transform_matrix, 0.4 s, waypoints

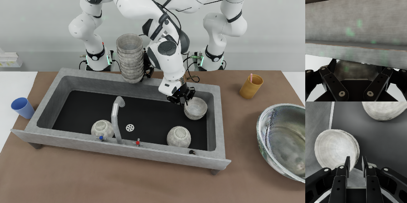R 503 126 121, 6 31 -95, 11 -95 -31, 26. L 348 -127 135, 87 -48 -10, 48 88 -1, 85. Camera 1046 -44 895, -58 2 -81, 1 100 2
right matrix: 0.992 0.110 0.056 0.503 0.087 -0.946 0.313 0.126 0.087 -0.306 -0.948 0.121; gripper: 0.026
left matrix: -0.094 0.480 0.872 0.348 0.041 0.877 -0.479 -0.127 -0.995 -0.010 -0.102 0.135; gripper: 0.085

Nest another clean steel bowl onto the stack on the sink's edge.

right matrix: 0.993 0.109 0.054 0.503 0.087 -0.945 0.316 0.137 0.086 -0.309 -0.947 0.094
left matrix: -0.094 0.480 0.872 0.348 0.040 0.877 -0.479 -0.127 -0.995 -0.010 -0.102 0.135; gripper: 0.082
